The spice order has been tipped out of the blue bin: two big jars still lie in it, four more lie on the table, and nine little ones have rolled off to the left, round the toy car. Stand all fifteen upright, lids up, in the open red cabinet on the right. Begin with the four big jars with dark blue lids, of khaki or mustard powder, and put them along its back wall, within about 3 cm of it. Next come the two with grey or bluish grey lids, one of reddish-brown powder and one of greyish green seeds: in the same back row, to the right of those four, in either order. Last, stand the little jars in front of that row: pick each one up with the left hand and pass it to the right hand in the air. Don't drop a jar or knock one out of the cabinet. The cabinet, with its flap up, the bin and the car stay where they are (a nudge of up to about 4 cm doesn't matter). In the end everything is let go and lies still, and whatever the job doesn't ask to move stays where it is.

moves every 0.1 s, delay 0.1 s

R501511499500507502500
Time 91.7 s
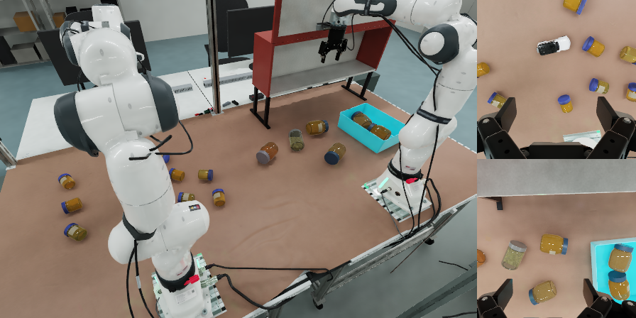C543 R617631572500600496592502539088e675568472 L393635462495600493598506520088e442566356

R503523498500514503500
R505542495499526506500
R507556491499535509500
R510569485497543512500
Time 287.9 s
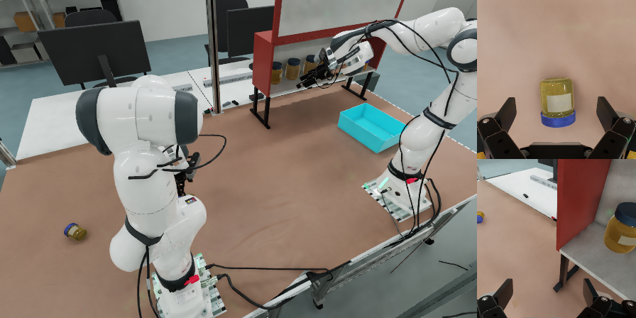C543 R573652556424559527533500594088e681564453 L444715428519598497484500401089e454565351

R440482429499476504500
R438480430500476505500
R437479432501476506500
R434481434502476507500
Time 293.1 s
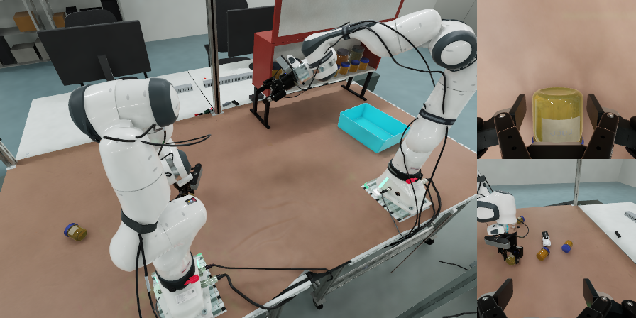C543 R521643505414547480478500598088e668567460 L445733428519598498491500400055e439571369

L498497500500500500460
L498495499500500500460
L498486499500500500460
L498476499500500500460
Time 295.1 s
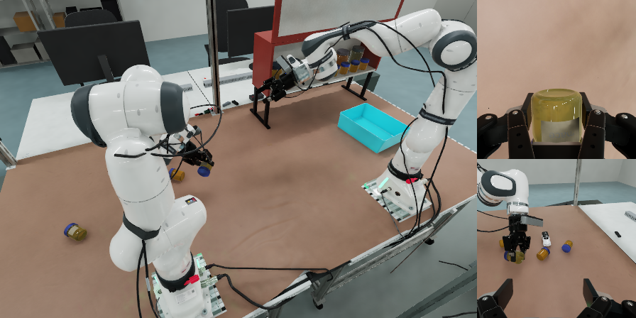C543 R521643505414547480478501598088e668567460 L468700456560579515580442486053e446567361

L533464536478463472490
L534463536477464472490
L534463537475466471490
L534462538474467470490
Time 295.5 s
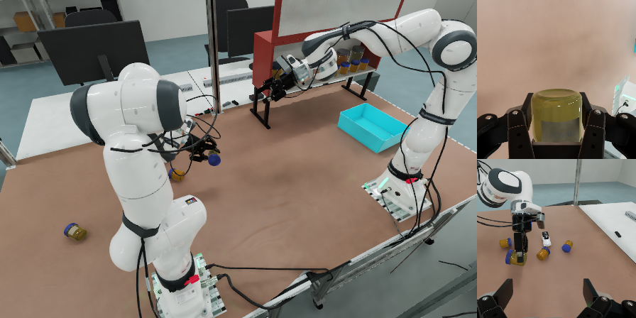C543 R521643505414547480478501598088e668567460 L474694464570569521563427527053e444568363

L533462539474468469490
L532462540473469469490
L532462541473471468490
L532462541472473468490
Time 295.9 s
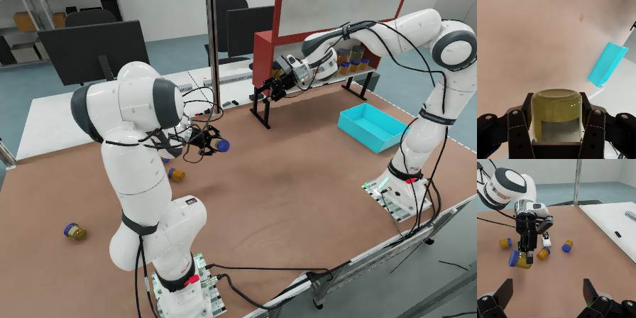C543 R521643505414547480478501597088e668567460 L482686474578556528527429565053e442570367

L531461542472475466490
L531461543471476466490
L533460545471477465490
L535458547471479464490
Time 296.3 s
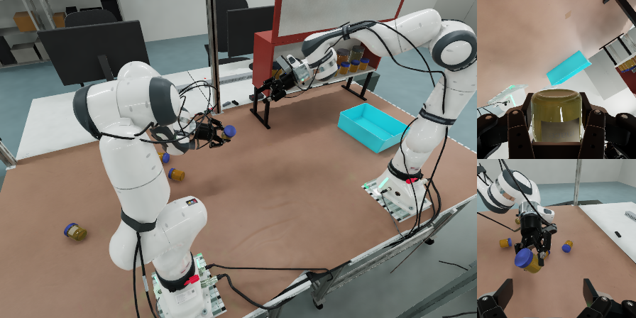C543 R521643505414547480478501597088e668567460 L490678486584540536482458589053e439572373

L541457547473482466490
L544456546476485468490
L543459541484490476490
L540463535490493483490
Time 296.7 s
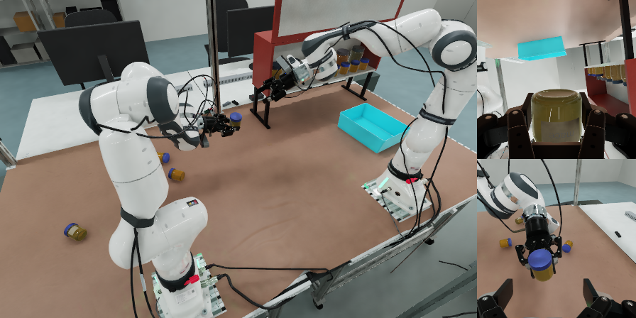C543 R521643505414547480478501597088e668567460 L501670497587525541459493591053e437576379

L527471525496496490490
L516476518500497494490
L508480512502497496490
L504482509502497496490
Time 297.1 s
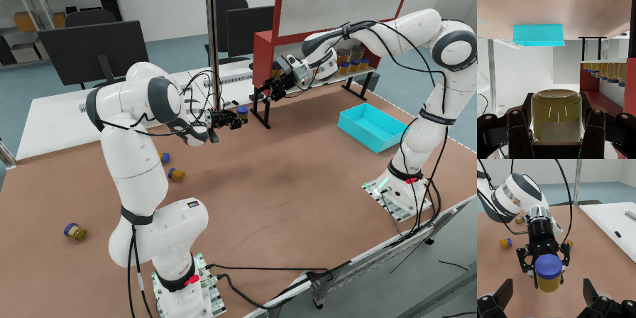C543 R521643505414547480478501597088e668567460 L507668501588522541458501591053e437578382

L504482508502497497490
L505482508503497497490
L505483506503498498490
L503488503
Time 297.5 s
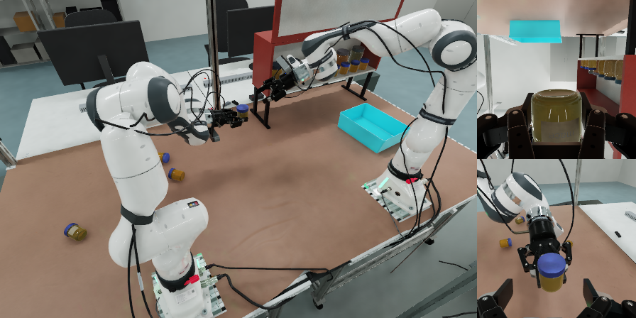C543 R521643505414547480478501597088e668567460 L508665503588520543456502590053e437578382

L500493500
L498497498
L497499497
L497500497
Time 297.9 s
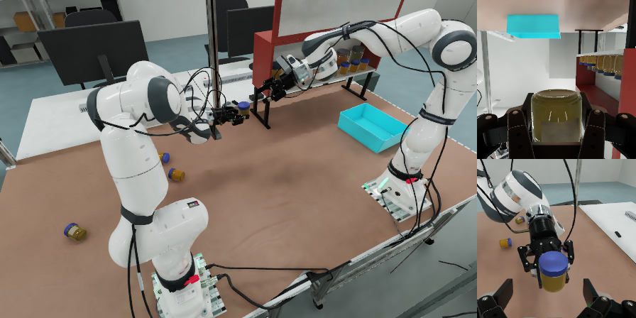C543 R521643505414547480478501597088e668567460 L509663504588519544455501589053e437578382

L498500496
L499501496
L500502495
L501502496
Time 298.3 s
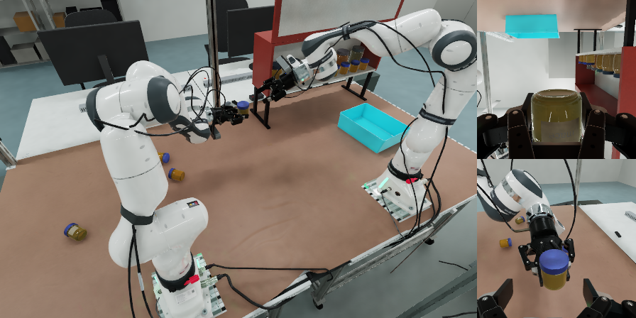C543 R521643505414547480478501597088e668567460 L508663504588519544455500589053e437577382

L501501497
L500500498
hold
hold
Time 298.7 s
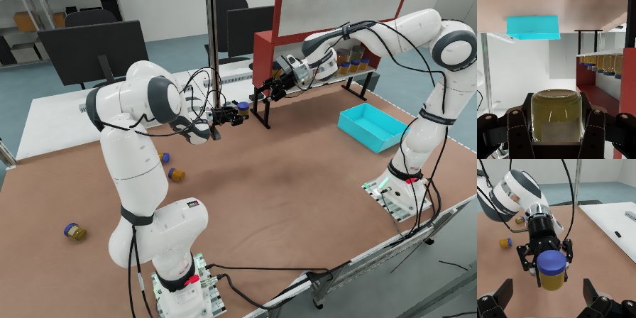C543 R521643505414547480478501597088e668567460 L508663503588519544455500589053e438577381

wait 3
R491509498501500499500
R482518496501500498500
R467527494501500497500
R454534494502501496500
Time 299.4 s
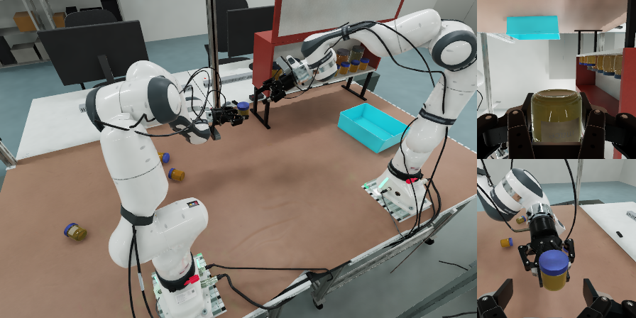C543 R519645503414548479477501597088e665568461 L508663503588519544455500589053e438577381

R446531496502501497500
R443527497
R451518501
R461512504
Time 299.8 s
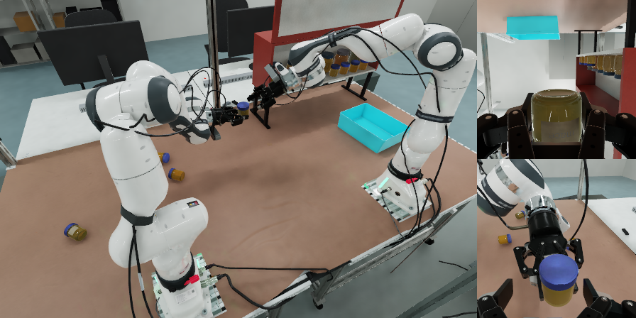C543 R508651499416550479476500597088e658571465 L508663503588519544455500589053e438577381

R473507506
R483504507
R489504506
R492504505
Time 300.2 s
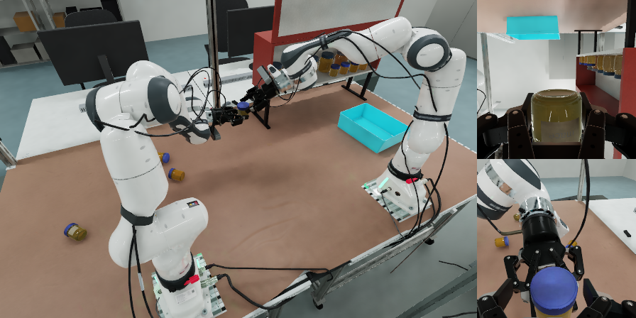C543 R502652499416550479476500597088e652574468 L508663503588519544455500589053e438577381

R493506505
R493506505
R494506504500502499460
R496505503500501499460
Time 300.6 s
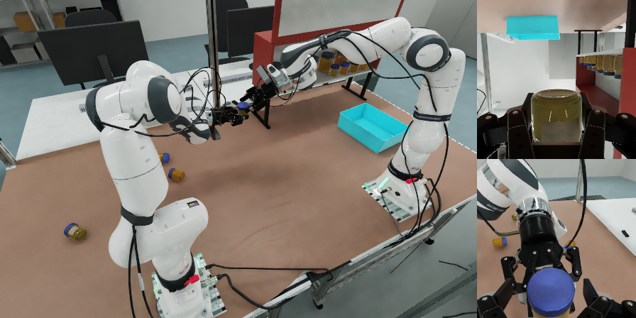C543 R501653500416550481478500597088e652574469 L508663503588519544455500589053e438577381

R498503502500501500460
R501501501500500500460
R502499500500500500460
R503499500500500500460
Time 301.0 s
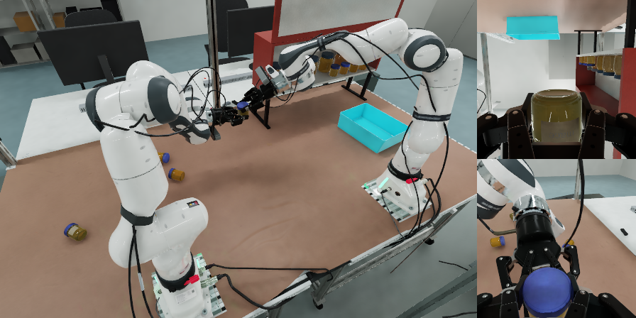C543 R500654501416551481478500598056e651575469 L508663503588519544455500589053e438577381

R503499500500500500460
R503499500
R503499500
R503499500
R503499500
R503499500
R503499500
R503499500
R503499500
R503499500
R503499500
R503499500
R503500500
R503500500
R503500500
R503500500
R502501500
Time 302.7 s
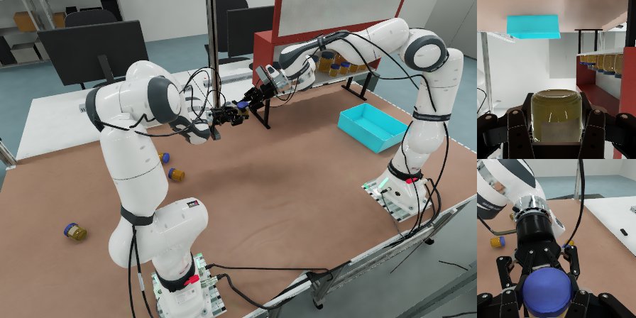C543 R500653501416550481478500598056e651575469 L508663503588519544455500589053e438577381

R502501500
R502501500 L499502501
R502501501 L499502501
R502501501 L499502501
R502501501 L499502501
L499502501
L499502501
L499502502499500500536
L498501502499500500536
L498501502500500500536
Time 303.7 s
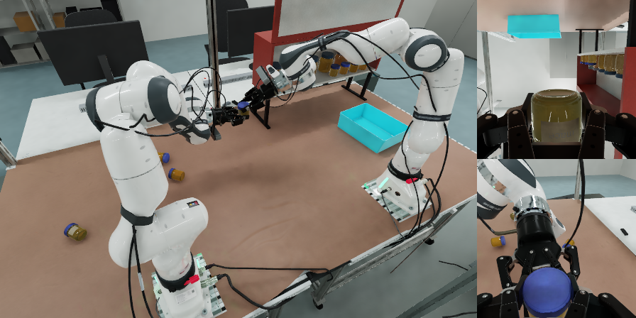C543 R501654501416551481478500598056e651574469 L509663503588519544455500590062e438577381

R499498500 L499501501499500500527
R495492497 L500503499499500500515
R493490495 L501504498
R493491494 L501504498
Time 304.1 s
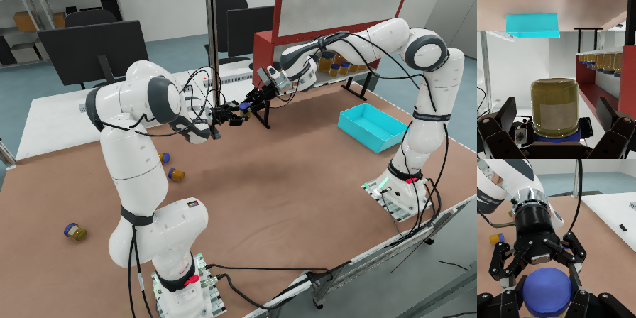C543 R502655502416552482479501598056e651574469 L508662504588518544455500589088e437577381

R493494495 L501503498
R494497497 L501503499
R495500499 L501502499
R497502502
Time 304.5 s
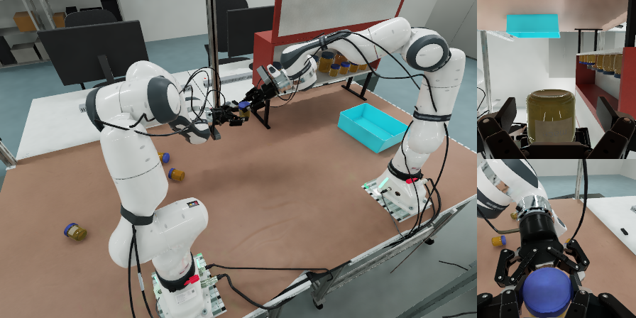C543 R501653500416551481478500597056e652574469 L508663504588518544455501589088e437577382

R497502503
R497503503
R507498505 L496499497
R516493507 L491498494
R535490516500503499490 L480496489
R552487523500504498490 L470493483
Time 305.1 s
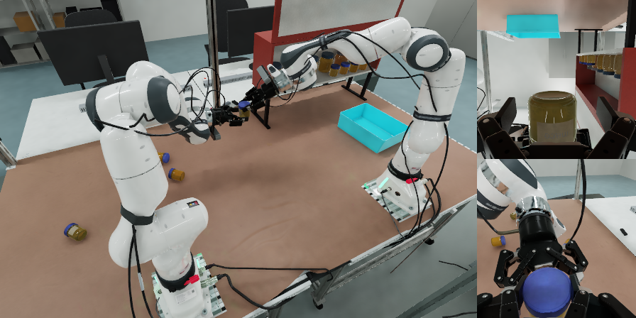C543 R502653501416551482478500598056e653573468 L508663504588519544455501589088e437577381

R573490535500511496490 L455498474500502505500
R586495542499516494490 L443503466500504510500
R593501546499522494490 L434519460500508520500
R595506548499525494490 L430531458500511528500
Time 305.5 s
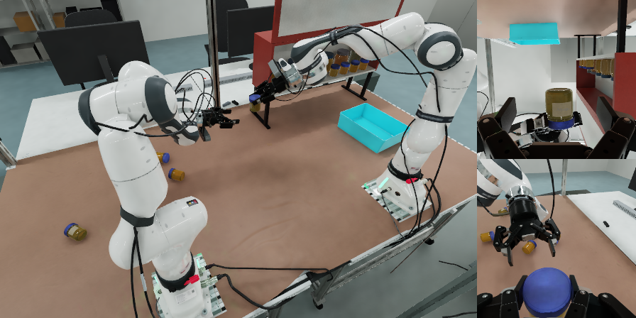C543 R520650516416553493491499600056e662569464 L492667499587527541459496591088e435576378

R593508550500526495490 L430539457499515532500
R591509551500526495490 L431543458499516533500
R589507553500526496490 L431544459499518533500
R587506554500526498490 L430544460499519533500
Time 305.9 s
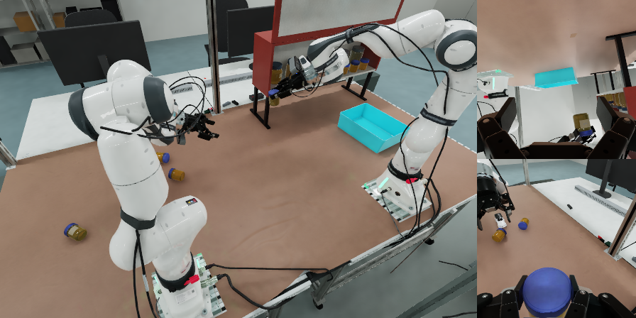C543 R541653532419557513514498599056e671566458 L473679489580553527476487596088e434574375

R585504555499526499490 L429540460498521532500
R583502556500524499490 L428536461497522531500
R582501557501523500490 L427532462495522529500
R582500558502523500490 L427531463493522528500
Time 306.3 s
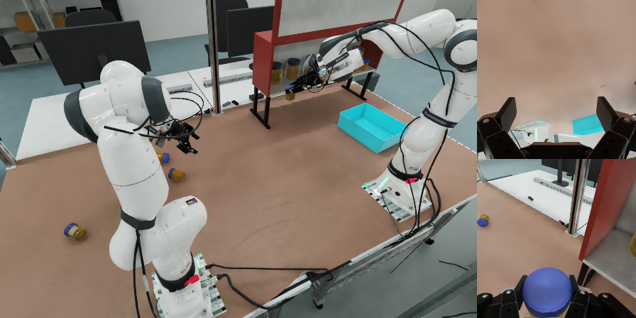C543 R567655553427558535543499590056e677565456 L447696474558581506507487599088e433574374

R582499557503522501490 L439537469493519523500
R582499557503522501490 L451544475493517518500
R582498555503522501490 L471547485494512511500
R581496556503522501490 L485549493496507506500
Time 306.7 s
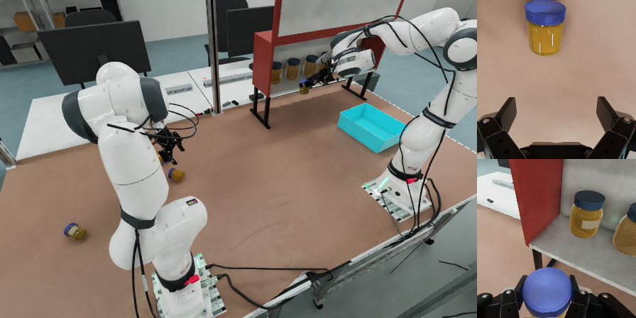C543 R588656569435557551561498579056e679565456 L430705466540592493525496597088e431575376

R581493555503522502490 L495535499498504502500
R580492556504522502490 L498521501
R581494557504522502490 L498507501
R581496558504522502490 L497500501
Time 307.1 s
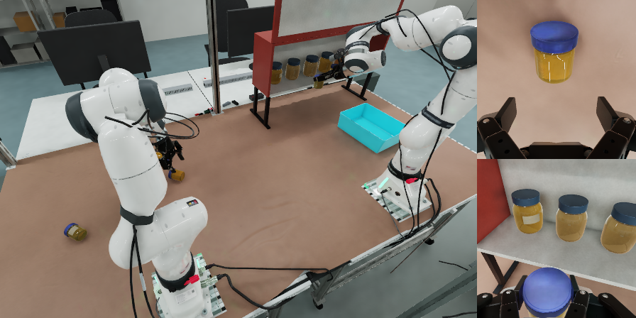C543 R615655588448553568579499561056e681565459 L428716465537592489529500596088e428579381

R578500563503521502490 L497497500
R574503568503520503490 L498498499
R549506578503516502490 L499499498
R527509586502512502490 L500499497
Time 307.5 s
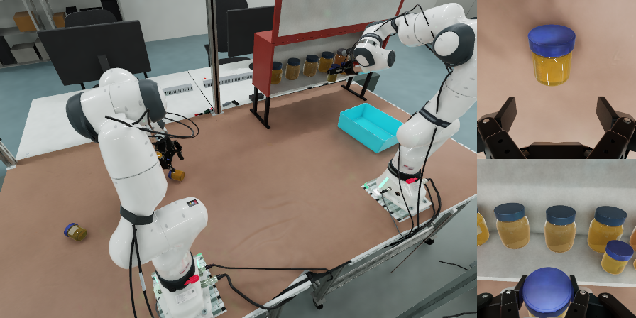C543 R637653605462548579590500543056e680566466 L427716465536593490529499596088e428579381

R501514586501507500490 L500499497
R483518582499504499490 L500498497
R479520568 L500498497
R482518555498502499490 L500498498
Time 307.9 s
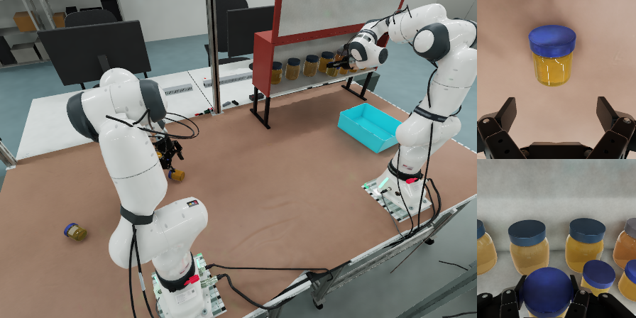C543 R636655628465545582592500539056e676571482 L427716465536593489530500595088e428579381

R490512535498502499490 L500498499
R497506519
R502501508
R503499501
